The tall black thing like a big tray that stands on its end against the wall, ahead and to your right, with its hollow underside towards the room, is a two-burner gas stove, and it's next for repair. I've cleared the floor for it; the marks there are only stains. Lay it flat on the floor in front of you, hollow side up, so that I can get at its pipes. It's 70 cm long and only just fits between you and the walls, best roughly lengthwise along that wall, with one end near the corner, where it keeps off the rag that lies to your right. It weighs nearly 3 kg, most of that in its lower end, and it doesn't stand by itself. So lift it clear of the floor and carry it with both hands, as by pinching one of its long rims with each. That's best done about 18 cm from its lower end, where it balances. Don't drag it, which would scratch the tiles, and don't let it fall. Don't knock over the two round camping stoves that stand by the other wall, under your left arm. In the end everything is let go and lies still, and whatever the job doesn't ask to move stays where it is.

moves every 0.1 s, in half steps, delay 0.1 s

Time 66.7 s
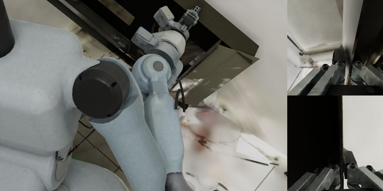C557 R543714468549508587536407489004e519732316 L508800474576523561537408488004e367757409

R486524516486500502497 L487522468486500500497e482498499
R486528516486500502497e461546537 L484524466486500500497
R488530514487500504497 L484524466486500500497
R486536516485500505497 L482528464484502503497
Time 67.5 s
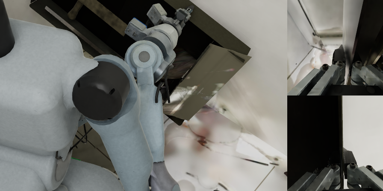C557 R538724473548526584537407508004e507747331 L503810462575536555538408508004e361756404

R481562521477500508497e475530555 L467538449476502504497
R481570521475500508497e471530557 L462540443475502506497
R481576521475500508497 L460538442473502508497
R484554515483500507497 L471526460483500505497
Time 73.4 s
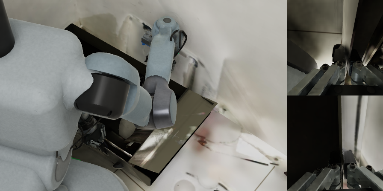C557 R525842482507600497560499580004e508749398 L470838406537588472560500580004e357756399

R492516499e511496504 L500516500
R494514499e514494502 L500514500
R495514497 L502514498
R495514497 L502514498
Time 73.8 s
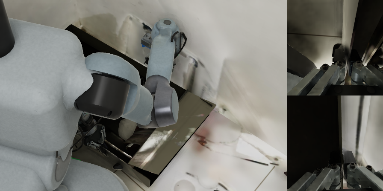C557 R524845483506600497560499580004e509748398 L470840407537588472560500580004e358756399

R493516497 L500516498e498498512
R491514497 L500514498e496498515
R491514497 L498514500
R492514499 L498512500
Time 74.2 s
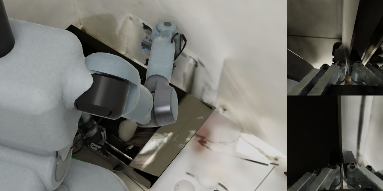C557 R525847482506600497560499580004e509748399 L470843406538588472560500580004e358756401

R494514499e509496505 L498512500
R494512499e511494504 L500512500
R497512496 L502510500
R497516496 L502514498
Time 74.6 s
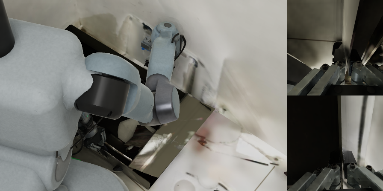C557 R524849483506600497560499580004e510747400 L470844407538588472560500580004e358756401

R500500500 L500500500
R500500500 L500500500
hold
hold
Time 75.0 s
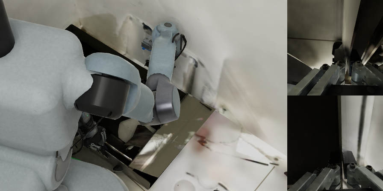C557 R525849483506600496560499580004e510747400 L470844407538588472560500580004e358756401

hold
hold
R498500500500500500521 L498502498500500500516
R498500500500500500521 L498502500500500500516
R498502498500500500518 L496504501500500500513
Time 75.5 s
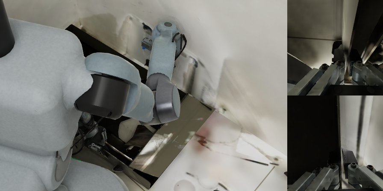C557 R525848484506600497560499580012e510747400 L471844407538588472560500580010e359756401

R496508488498500500506 L489510498498500502505
R496508488 L489510498
R497506492 L491506497
R497502496 L493504497
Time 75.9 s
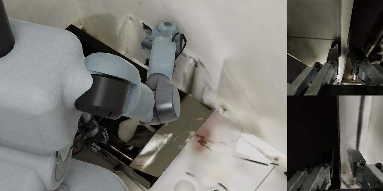C557 R525848483506600497559499580024e510747400 L471844407538588472560500580019e359756401

R500502498 L495502497
hold
hold
R498476500 L489478508
R496450503 L480456515
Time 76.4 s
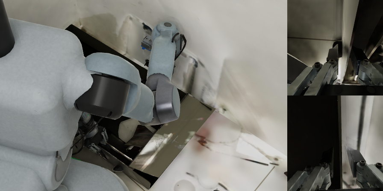C557 R524848483506600496559500580024e510747400 L470844407538588471560501580019e358756401

R499428508 L478436524
R501420508 L478428526
R499420508 L476428528
R499422508 L478430528
